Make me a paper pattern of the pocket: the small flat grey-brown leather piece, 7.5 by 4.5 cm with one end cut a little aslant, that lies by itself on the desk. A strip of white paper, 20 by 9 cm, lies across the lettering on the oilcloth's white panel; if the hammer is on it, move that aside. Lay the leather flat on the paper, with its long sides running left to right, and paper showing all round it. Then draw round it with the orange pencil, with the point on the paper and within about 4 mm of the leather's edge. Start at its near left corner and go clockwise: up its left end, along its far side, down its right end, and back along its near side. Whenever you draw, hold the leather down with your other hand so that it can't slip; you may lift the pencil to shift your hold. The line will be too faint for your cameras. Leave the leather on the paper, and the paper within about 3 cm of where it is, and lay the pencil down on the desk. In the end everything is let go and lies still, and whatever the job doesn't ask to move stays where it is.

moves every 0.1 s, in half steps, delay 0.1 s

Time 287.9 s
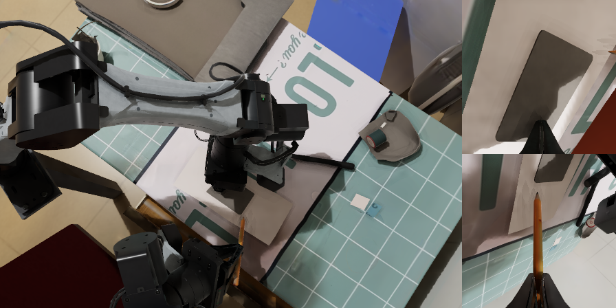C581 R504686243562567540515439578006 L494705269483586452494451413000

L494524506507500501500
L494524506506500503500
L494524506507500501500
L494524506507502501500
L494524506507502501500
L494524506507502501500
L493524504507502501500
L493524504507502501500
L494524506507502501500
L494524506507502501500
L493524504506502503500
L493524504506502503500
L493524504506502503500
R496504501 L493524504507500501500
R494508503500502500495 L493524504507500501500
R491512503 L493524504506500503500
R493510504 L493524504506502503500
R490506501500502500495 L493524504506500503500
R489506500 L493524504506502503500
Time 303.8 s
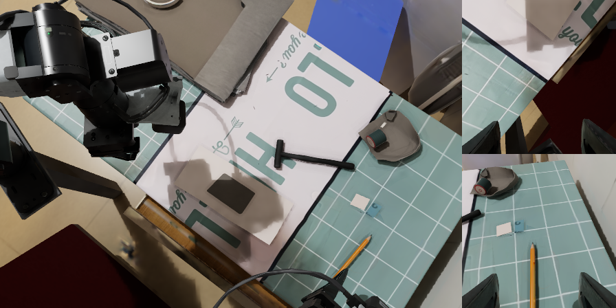C581 R550679229558550564573503432058 L461671285511597477509476403058

R492496486487498507500
R493498493491498503500
R497490497
R500482503
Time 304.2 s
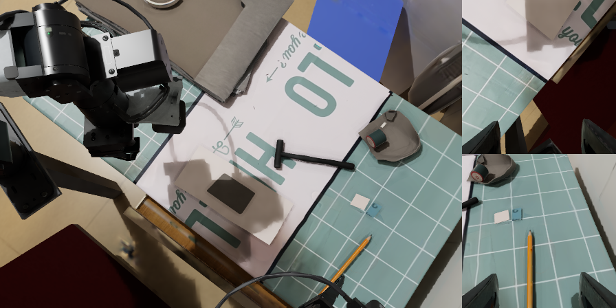C581 R548680227555557561573502432058 L461671285511597477509476403058

R501478504
R503478506
R503480506
R500490503
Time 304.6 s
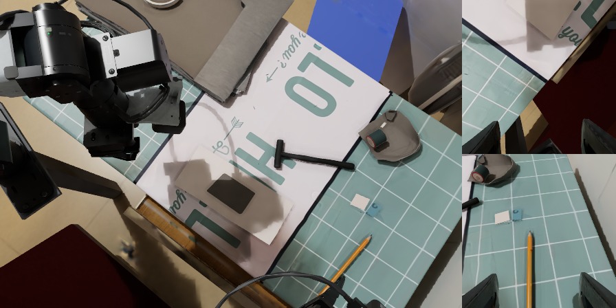C581 R548678227555556561574501433058 L461671285511597477509476403058

hold
hold
hold
hold
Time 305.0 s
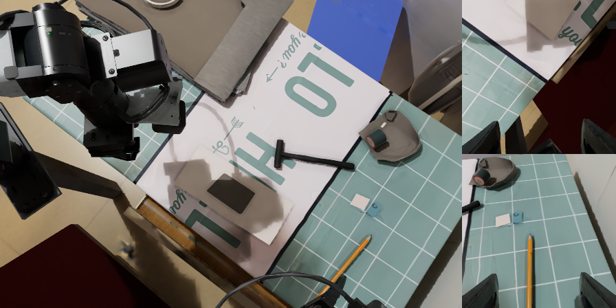C581 R548678227555556562574501433058 L461671285511597477509476403058

hold
hold
hold
hold
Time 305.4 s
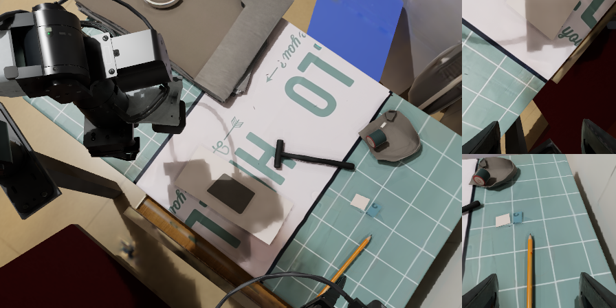C581 R548678227555556562574501433058 L461671285511597477509476403058

hold
hold
hold
hold
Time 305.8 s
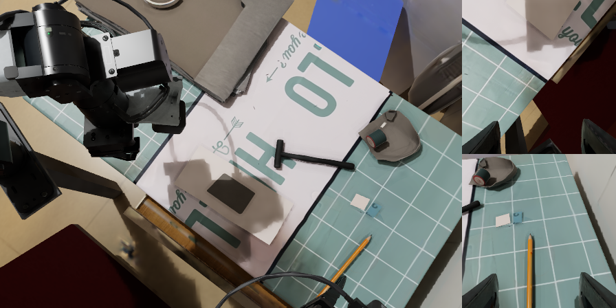C581 R548678227555556562574501433058 L461671285511597477509476403058

hold
hold
hold
hold
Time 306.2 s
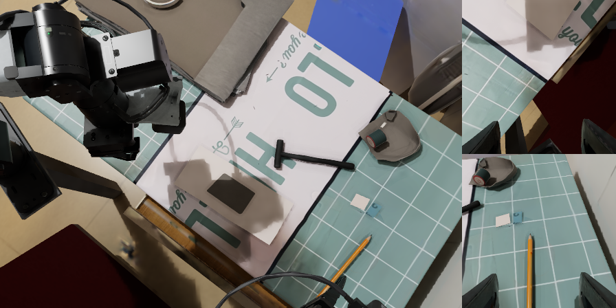C581 R548678227555556562574501433058 L461671285511597477509476403058

done
